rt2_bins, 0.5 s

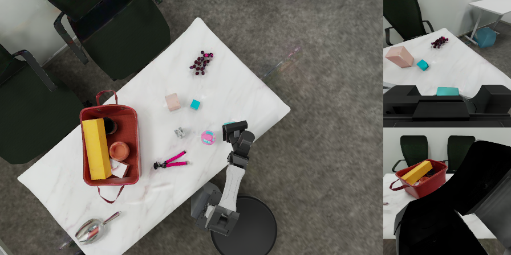R 120 -401 112, 52 -58 -62, -76 -65 -3, 48. Camera 238 -241 1545, 3 -5 -100, -88 -48 0

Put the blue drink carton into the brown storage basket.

0 148 140 226 127 128 128 239
